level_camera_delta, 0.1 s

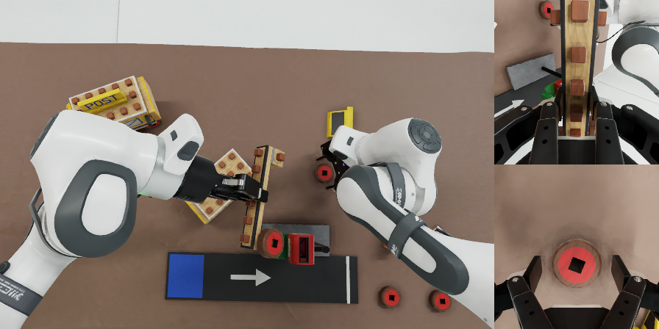R 231 862 110, -26 96 -7, -28 0 96, 78. L 30 588 31, 77 60 -19, 62 -79 1, 32. Camera 878, 2 99 15, 100 -2 0

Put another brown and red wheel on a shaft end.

R500500500500500500497 L500500500500500500468
